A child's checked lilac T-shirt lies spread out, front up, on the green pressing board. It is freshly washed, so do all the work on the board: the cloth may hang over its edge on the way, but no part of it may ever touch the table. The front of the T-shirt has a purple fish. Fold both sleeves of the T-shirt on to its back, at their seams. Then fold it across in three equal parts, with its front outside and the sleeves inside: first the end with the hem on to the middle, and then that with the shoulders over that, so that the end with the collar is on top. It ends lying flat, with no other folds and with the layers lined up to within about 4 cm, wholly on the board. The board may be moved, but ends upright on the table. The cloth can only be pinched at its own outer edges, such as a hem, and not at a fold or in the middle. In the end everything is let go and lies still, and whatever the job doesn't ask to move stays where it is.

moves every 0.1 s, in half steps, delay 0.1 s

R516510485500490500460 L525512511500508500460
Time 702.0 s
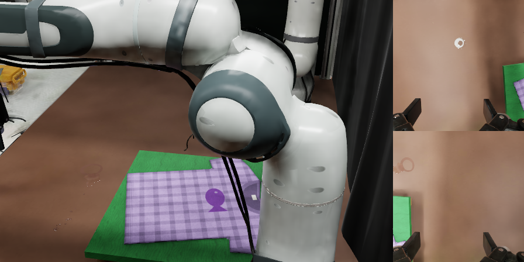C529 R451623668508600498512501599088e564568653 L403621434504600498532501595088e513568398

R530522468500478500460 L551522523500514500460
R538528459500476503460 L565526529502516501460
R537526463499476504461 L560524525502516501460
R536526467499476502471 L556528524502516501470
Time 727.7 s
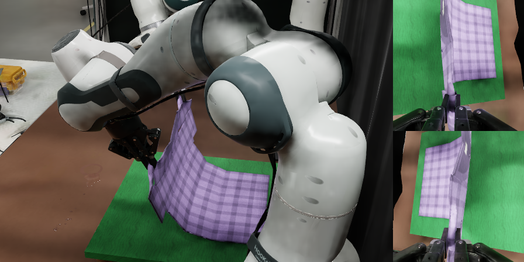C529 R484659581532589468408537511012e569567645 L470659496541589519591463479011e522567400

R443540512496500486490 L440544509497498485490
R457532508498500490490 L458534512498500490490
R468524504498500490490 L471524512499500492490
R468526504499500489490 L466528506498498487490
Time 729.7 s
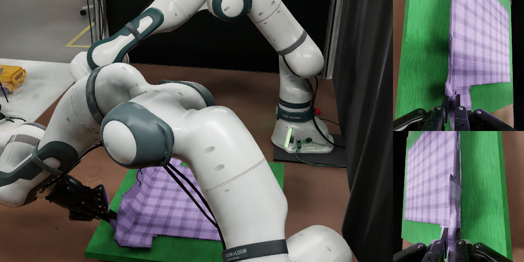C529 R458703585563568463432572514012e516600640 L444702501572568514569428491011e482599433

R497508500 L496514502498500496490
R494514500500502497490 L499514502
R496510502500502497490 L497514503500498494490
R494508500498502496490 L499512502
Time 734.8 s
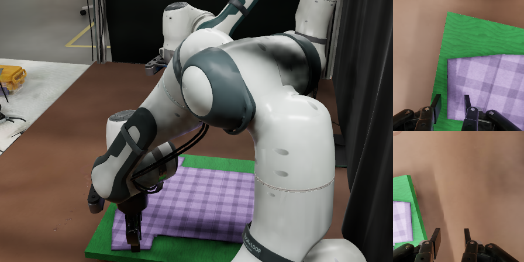C529 R481691624501600499538500593036e582566649 L459713488501600500496500600037e516572417

hold
hold
hold
hold
hold
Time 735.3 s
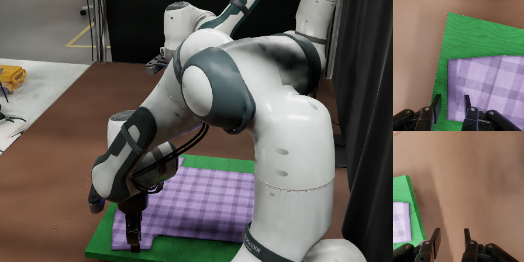C529 R481690624501600500538500592036e583566649 L459713488500600500495500600037e516572417

hold
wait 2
L500504500500502500464
L501506498500506500464
L500506500500504500467
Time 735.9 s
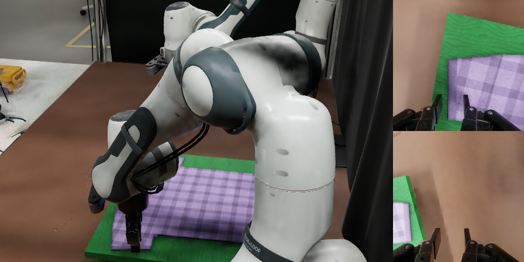C529 R481690624500600500538500592036e583566649 L459713487500600500497500600029e516572417

L499504502500500500476
L499502502500500500485
L499502502498500499489
L499502502498500499489
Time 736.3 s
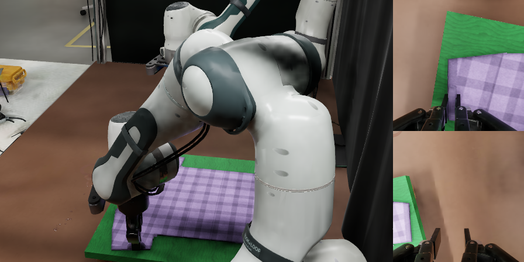C529 R481690624500600500538500592036e583566649 L459713487500600500498500600012e516572417

L499502502500500500489
L502472504487500510490
L503442508474502518490
L507422522466504521490
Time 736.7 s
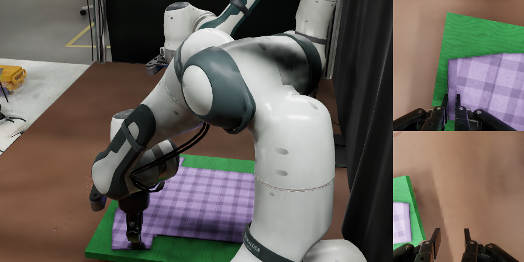C529 R481690624500600500538500592036e583566649 L459711488496600495499505600012e517572418

L506432526468504520490
L504458532468508520490
L506468542467510517490
L508478549467510514490
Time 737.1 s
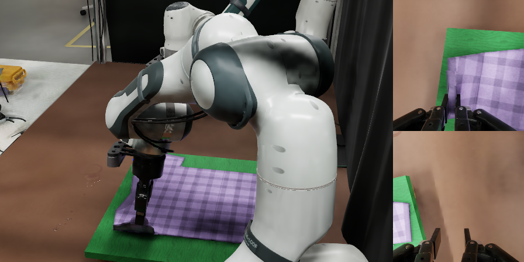C529 R481690624500600500538500592036e583566649 L461698494482594473502528596012e520573422

L506482552467512514490
L509494555467512511490
L510502556467512508490
L504510551468510504490
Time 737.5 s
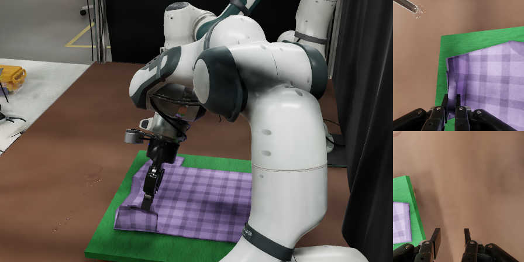C529 R481690624500600500538500592036e583566649 L464696505471584453508551586012e522582438

L502512541473508504490
L501508533480506502490
L500500516489504501490
L498502512490502499490
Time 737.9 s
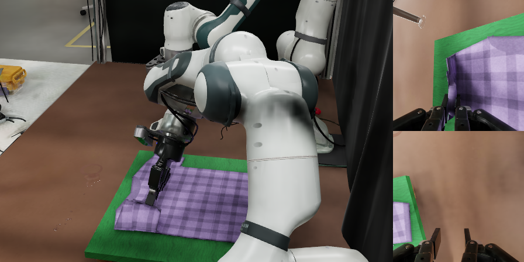C529 R481690624500600500538500592036e583566649 L466699513467574442512565575012e522594452

L498506509489504501490
L501510514489504501490
L502510513489502501490
L499502510492502501490
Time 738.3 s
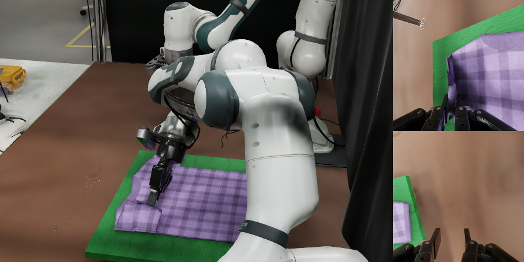C529 R481690624500600500538500592036e583566649 L466702515465570437515570570012e522600457

L498504512492502501490
L499506510492502501490
L498504509493500502490
L498498506
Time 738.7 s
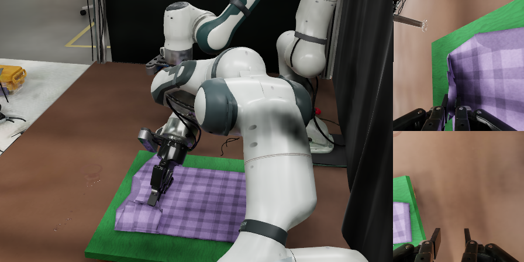C529 R481690624500600500538500592036e583566649 L466703517465566434516574565012e522605461

L497494500
L498494499
L498496499
L498496499
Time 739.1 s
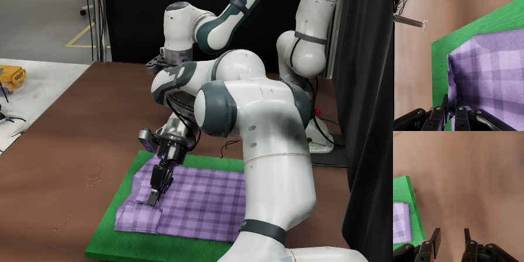C529 R481690624500600500538500592036e583566649 L466703517465566433516574565012e522607462

L498496499
hold
hold
hold
L503494505500500500525
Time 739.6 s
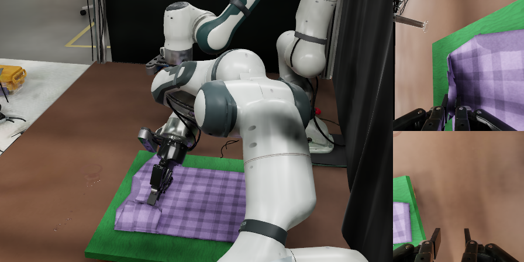C529 R481690624500600500538500592036e583566649 L466703517465565433515575565012e522607461

L507488511500500500525
R498504487 L522472511503514490524
R494508474 L536462507506528481515
R490510463 L549462489510532479506
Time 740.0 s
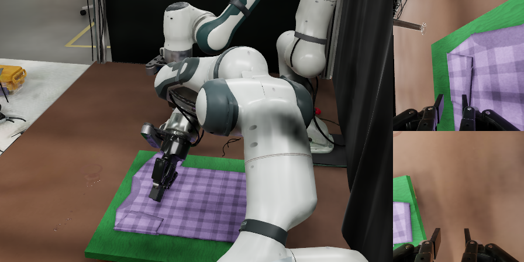C529 R481691623500600500538499592036e582566649 L469699520463568436524573564033e523604459

R489510464 L552472479510532479500
R490508468 L553490474510532479500
R492510467 L555492476510532479500
R492510467 L556490474510532479500
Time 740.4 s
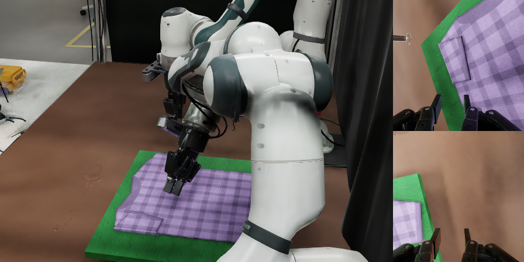C529 R478693616500600501538499592036e577566647 L481694516461578451550563560036e527587445

R492512467 L555490473510530479500
R490512468 L555494473508530478500
R490514468 L556496474508530478500
R490514468 L557496473510530479500
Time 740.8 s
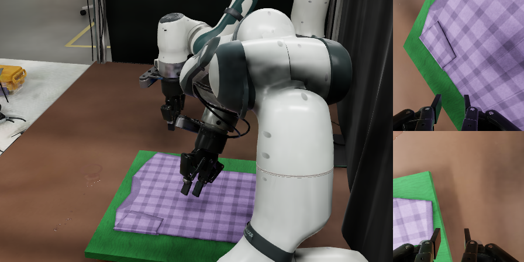C529 R477696609501600500538500592036e572566645 L493691511464586465571550549036e529576430

R491516471 L559496471510532479500
R492518472 L557496473508532478500
R492520472 L556496474508530478500
R491522474 L556498474508530478500
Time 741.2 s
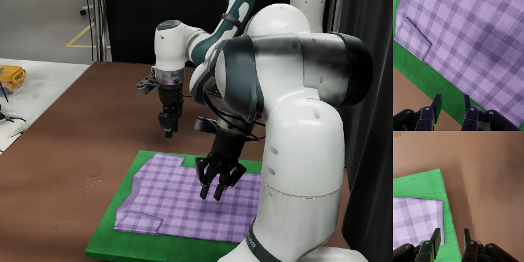C529 R475699603501600500538500592036e567567643 L505690506471593478588535532036e530570415

R492524475500498500500 L559498471509530477500
R494526479 L559498471509530477500
R493528481 L557496473510530479500
R495516490 L534498484505518488500
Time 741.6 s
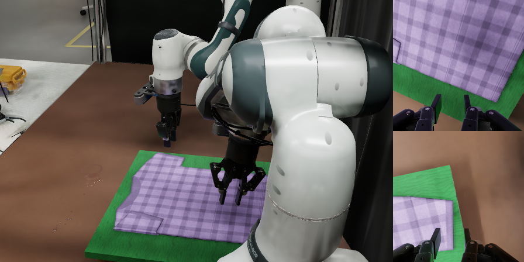C529 R474705598501600500537500593036e561569641 L517689500482598489597519512036e532567402

R497516495 L530498486505514488500
R500514494 L533500489505520485500
R498520493 L538498483507520485500
R498514496 L519496487504510493500
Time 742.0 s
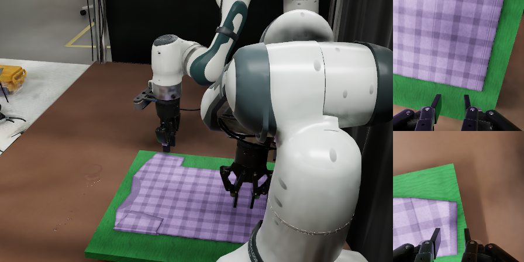C529 R473708597501600500537499593036e557570640 L525689497490599495600509498036e533566395

R498508499 L514498493502506494500
R498508499 L517500496501510493500
R498510499 L521500494504510493500
R498510499 L516498493504508493500
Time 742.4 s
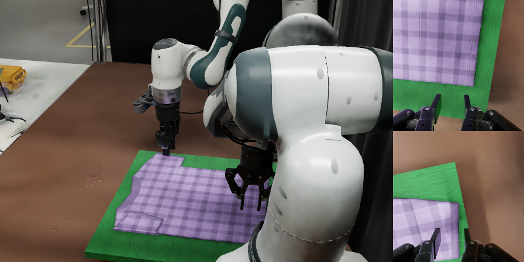C529 R473711596501600500537500593036e555571640 L528689495495600497600505492036e533566391

R500506500 L514498493502506494500
R500506500 L514498496502506494500
R500508500 L514498496502508494500
R498508499 L512498495502506494500
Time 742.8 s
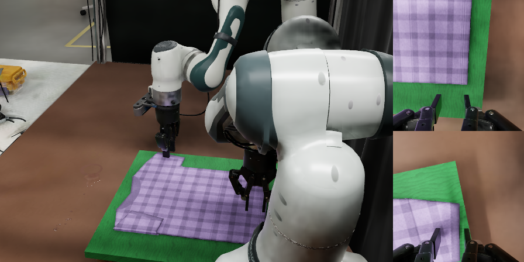C529 R473712596501600500537500593036e554571639 L531689493498600499599501486036e532566388

R500504500 L504498498
hold
hold
hold
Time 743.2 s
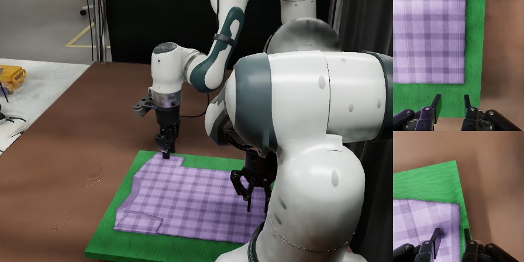C529 R473713596501600500537500593036e553572639 L532689493500600500599500485036e532566387

R502502504500500500464
R503506508500500500464
R502504507500500500467
R500502503499500502477
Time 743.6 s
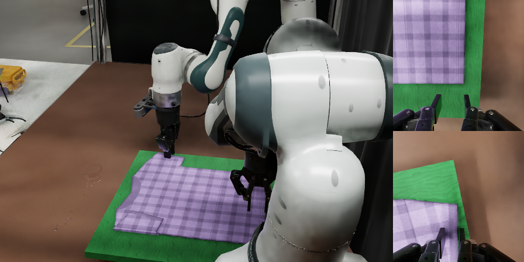C529 R473714596501600500537499593018e553572639 L532689493500600500599500485036e532566387

R500498500500500500487
R502500501500500500488
R502500501500500500488
R501468496516498503488
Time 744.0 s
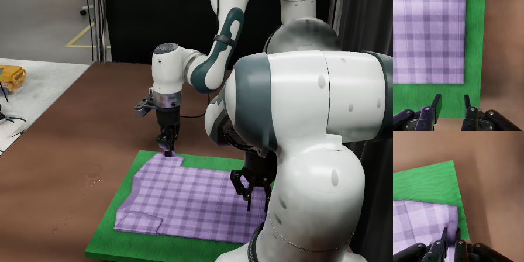C529 R473714597501600500538500593012e554571639 L532689493500600500599500485036e532566387

R501438490530498507490
R499422476539496510490
R499434470536494507490
R493460465536492504490
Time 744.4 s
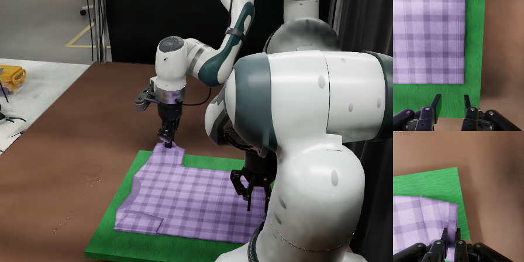C529 R473701593495598520535483592012e558570637 L532689493500600500599500485036e532566387

R491468455536492501490
R490480447534490500490
R488484443534488500490
R488496443534488497490
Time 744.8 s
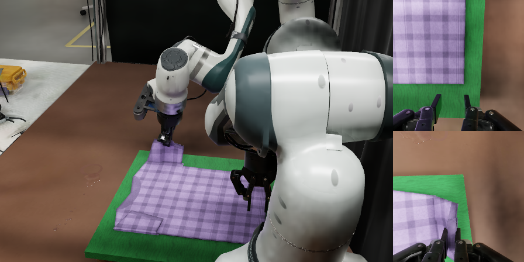C529 R472695584491589544528460587012e552575628 L532689493500600500599500485036e532566387

R490504441535488493490
R487514447531490492490
R488516458525490492490
R492512469519492493490
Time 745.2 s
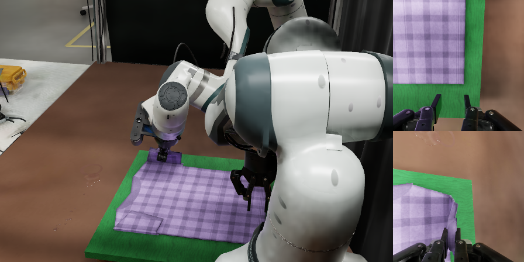C529 R471697572489577563518440578012e542586615 L532689493500600500599500485036e532566387

R496504483511496496490
R496506486510498495490
R496510489510498495490
R496514486510498495490
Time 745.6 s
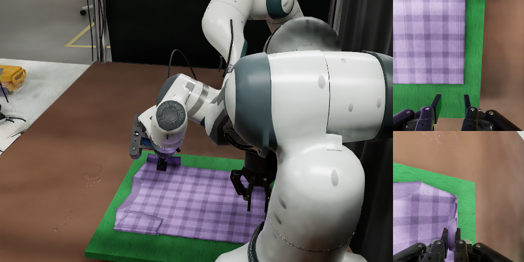C529 R470699569490572569513432572012e538593608 L532689493500600500599500485036e532566387

R498512487510498495490
R498506490508498497490
R496508489508498497490
R498512490507496495490
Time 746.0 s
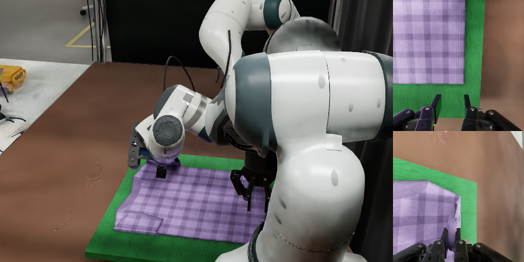C529 R469701566491568573510428568012e536599603 L532689493500600500599500485036e532566387

R497508492505498497490
R497500495
R498498499
hold
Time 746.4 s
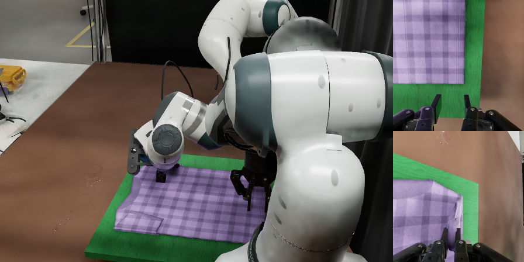C529 R469702565491566575508425566012e535603601 L532689493500600500599500485036e532566387

hold
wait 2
R502496494501500498524 L503508503
R503490487501500498524 L508514506
R523476483495488493524 L509518508
